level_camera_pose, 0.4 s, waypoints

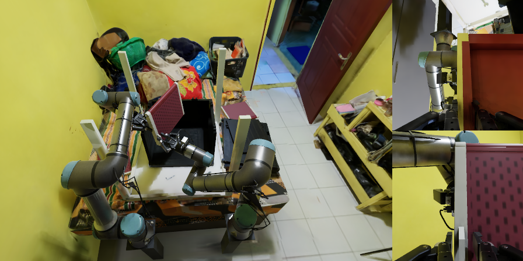R -206 867 699, -89 -11 44, 44 0 90, 32. L -250 810 718, 86 30 -41, 44 0 90, 22. Camera 1328, 0 76 65, 100 0 0
R449717425411489544544500590032 L437702429586530459544500590022

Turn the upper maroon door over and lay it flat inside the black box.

R448717425411489544544500590000 L438702429586529458544500590000
